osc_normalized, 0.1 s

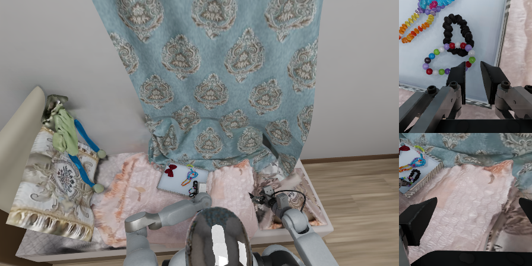R 413 -315 275, 77 25 -58, 30 -95 -2, 98. L 530 4 57, 59 2 -81, -10 -99 -9, 21. Camera -69 42 1345, 66 -4 -75, -7 -100 0

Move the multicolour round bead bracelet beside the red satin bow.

[0.000, 0.000, 0.000, 0.000, 0.000, 0.000, -1.00, 0.004, 0.005, -0.011, 0.000, 0.000, 0.000, 0.59]
